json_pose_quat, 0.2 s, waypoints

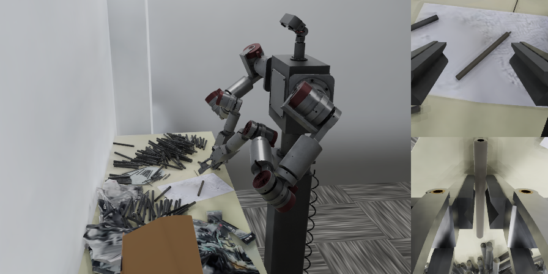R 276 -168 18, 27 -26 -93, 71 70 1, 10. L 338 104 121, 37 -61 -71, -86 -52 0, 58. Camera 516 1714 856, -10 -93 -34, -99 11 0
{"right": {"position": [0.276, -0.168, 0.018], "rotation": [0.178, 0.381, 0.905, -0.069], "gripper": 0.010}, "left": {"position": [0.338, 0.104, 0.121], "rotation": [0.189, 0.804, -0.455, 0.334], "gripper": 0.058}}

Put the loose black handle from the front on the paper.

{"right": {"position": [0.274, -0.169, 0.021], "gripper": 0.000}, "left": {"gripper": 0.060}}
